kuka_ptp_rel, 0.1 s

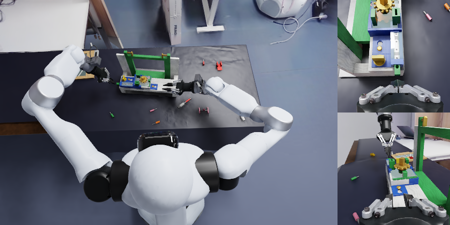R joints -6 36 -50 90 59 2 -38, 509 -31 113, 27 90 -34, 95 -30 -3, 23. L joints 131 57 -55 -57 -66 -20 63, 572 266 98, -7 -41 -91, -98 18 0, 0. Camera -28 -21 1167, 34 -2 -94, -9 -100 -1

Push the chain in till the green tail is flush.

R: GRIP(23.1)
L: PTP_REL {A1 -0.05, A2 0.09, A3 -0.01, A4 -0.19, A5 0.01, A6 0.04, A7 -0.06}
